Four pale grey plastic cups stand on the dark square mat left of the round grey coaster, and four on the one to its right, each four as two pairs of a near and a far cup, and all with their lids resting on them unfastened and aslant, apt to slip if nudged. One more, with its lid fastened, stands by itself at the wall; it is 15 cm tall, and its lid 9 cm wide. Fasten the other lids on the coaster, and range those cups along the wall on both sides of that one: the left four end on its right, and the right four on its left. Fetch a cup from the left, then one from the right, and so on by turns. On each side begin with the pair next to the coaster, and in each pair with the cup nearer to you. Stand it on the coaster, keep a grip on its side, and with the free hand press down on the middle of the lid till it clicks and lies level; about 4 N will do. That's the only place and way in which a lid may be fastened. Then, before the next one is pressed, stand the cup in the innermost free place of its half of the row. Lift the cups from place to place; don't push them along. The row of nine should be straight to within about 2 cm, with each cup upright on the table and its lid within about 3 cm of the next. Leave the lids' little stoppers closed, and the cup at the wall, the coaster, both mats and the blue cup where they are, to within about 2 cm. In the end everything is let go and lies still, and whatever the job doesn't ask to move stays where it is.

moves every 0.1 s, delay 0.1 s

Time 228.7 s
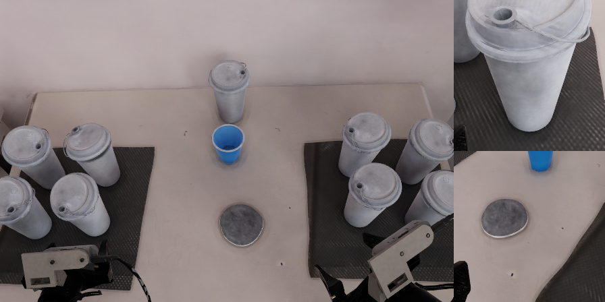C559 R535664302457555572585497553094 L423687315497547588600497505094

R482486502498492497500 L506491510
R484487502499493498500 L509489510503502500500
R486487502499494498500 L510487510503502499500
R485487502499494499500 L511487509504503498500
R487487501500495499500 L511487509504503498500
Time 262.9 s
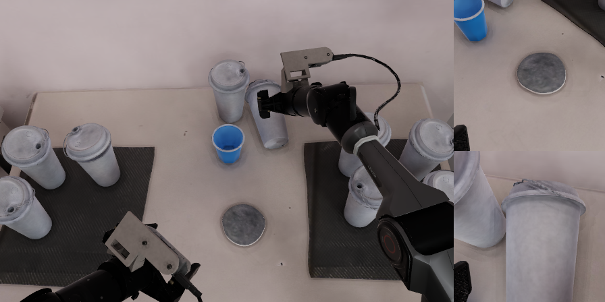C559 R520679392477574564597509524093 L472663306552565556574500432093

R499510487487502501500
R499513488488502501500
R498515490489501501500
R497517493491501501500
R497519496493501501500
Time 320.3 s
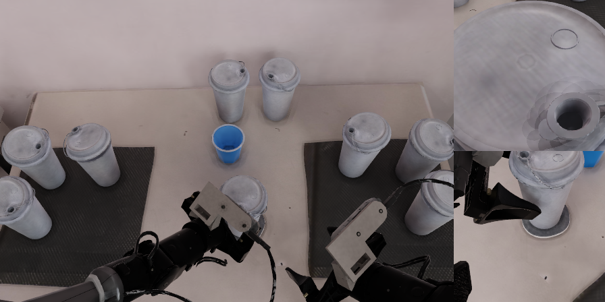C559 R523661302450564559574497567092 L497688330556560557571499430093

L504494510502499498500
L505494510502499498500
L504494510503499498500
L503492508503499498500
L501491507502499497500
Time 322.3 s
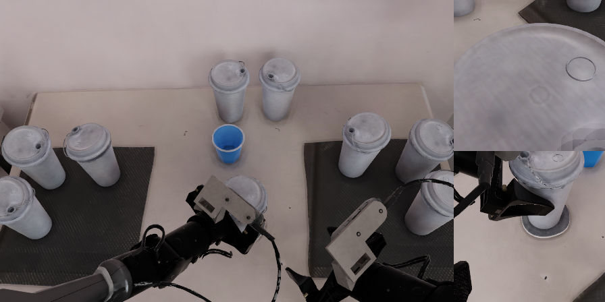C559 R523661302450564559574497567092 L499687333557558559572499431093

L500500500501501500495
L500500500500500500492
L500500500500500500492
L500500500500500500492
L500500500500500500492
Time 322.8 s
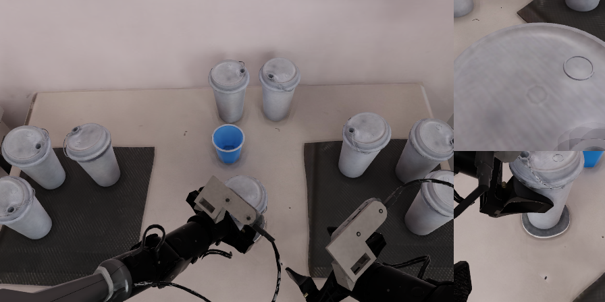C559 R523661302450564559574497567092 L499687333557558558572499430082

L500500500500500500492
L500500500500500500492
L499494501500499500492
L498488502500499500495
L489485510500496500495
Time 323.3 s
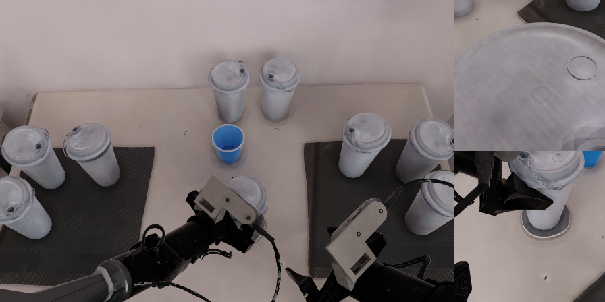C559 R523661302450564559574497567092 L499687333557558558572499431074

L481483518500494500506
L472487526500491500500
L469490529500489500500
L469493529500490500500
L469494530500489500500
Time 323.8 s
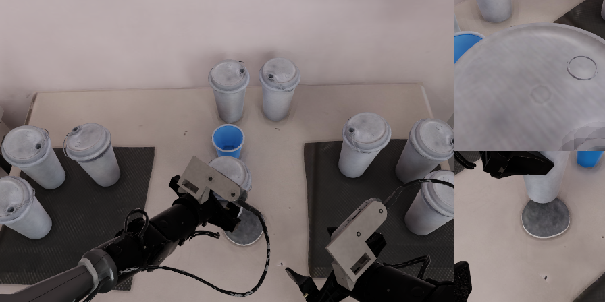C559 R523661302450564559574497567092 L490681342550558564579499439074

L469495532500489500500
L470497532500489501500
L471501534499490501500
L472505535499490501500
L473505536499490500500
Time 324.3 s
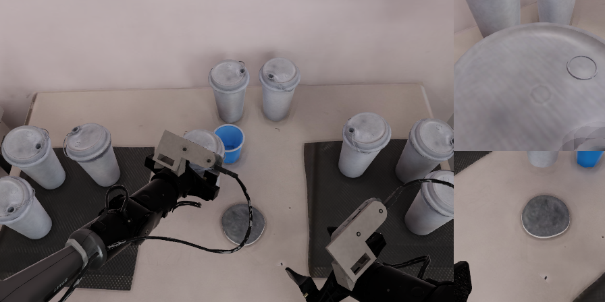C559 R523661302450564559574497567092 L478678355540557572588499452074

L476505538499491500500
L479504540499492501500
L482504540499493501500
L485504541500493501500
L487504542500494500500
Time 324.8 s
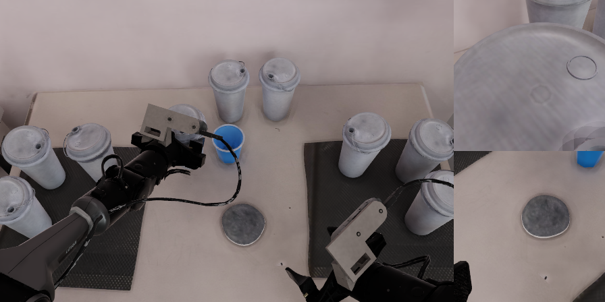C559 R523661302450564559574497567092 L469680371531557576593499463074

L489503542500494500500
L491502542500495500500
L492502543500495500500
L493501542500495500500
L495501539500496500500
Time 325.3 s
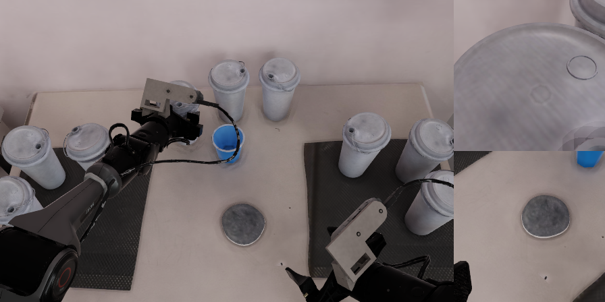C559 R523661302450564559574497567092 L466683389525558578595499470074

L497500535
L498498529
L499496524502499500500
L499492515
L499492511
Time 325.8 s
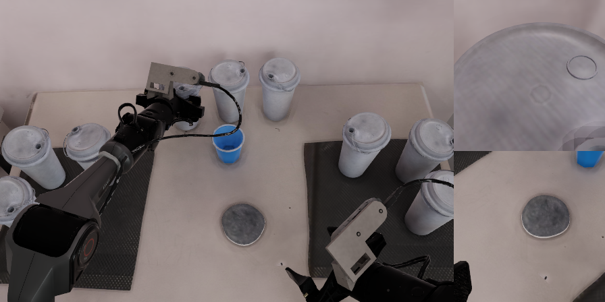C559 R523661302450564559574497567092 L466689402523559577596499473074

L499492510
L499493510
L499494509
L498495506
L498498503
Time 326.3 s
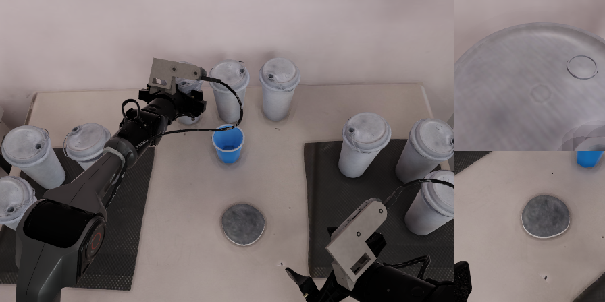C559 R523661302450564559574497567092 L466689406523557579596499473074

L498500502
L498502501
L498502501
L497502500
L497502499
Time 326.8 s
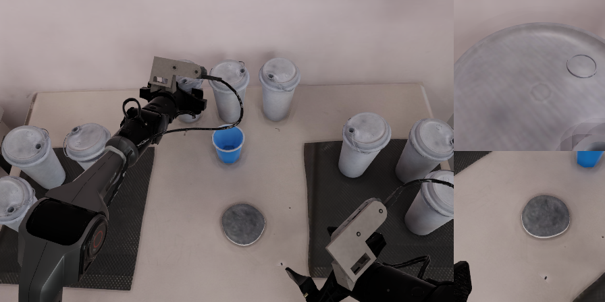C559 R523661302450564559574497567092 L467689408523556579596499473074

L497502498
L497502498
L497502498
L497502498
L497502498
L498502498
L498502498
L498502498
L498502498
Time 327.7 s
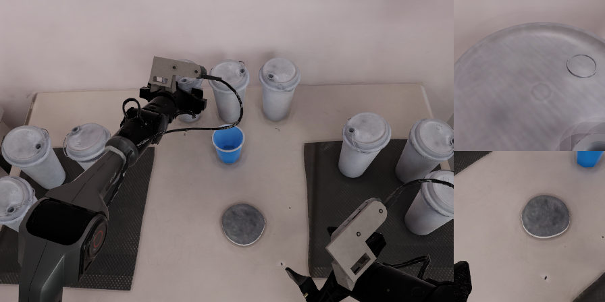C559 R523661302450564559574497567092 L467689408523556580596499473074

L498502499
L499502499
L499502499
L499502499
hold
L499501499499500501519
L499501499499500501519
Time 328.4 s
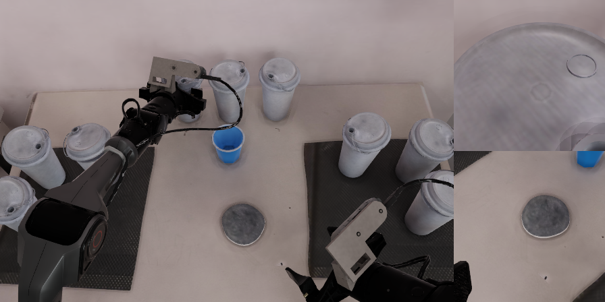C559 R523661302450564559574497567092 L466690407523557579596499473078

L501498501500500500512
L505486505505501499500
L505478501506501499500
L504476495506501499500
L502475488504501499500
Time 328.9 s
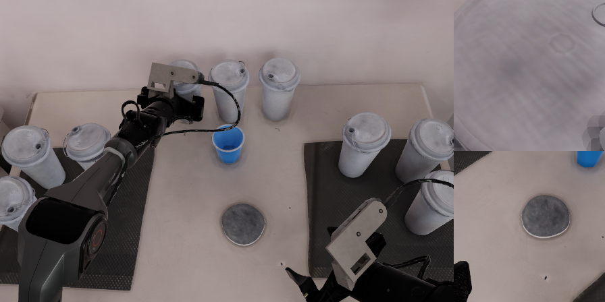C559 R523661302450564559574497567092 L464693406521561577597499474093

L501475484504501499500
L501476479503501499500
L501476475503501498500
L503477468504502499500
L504478463504503499500
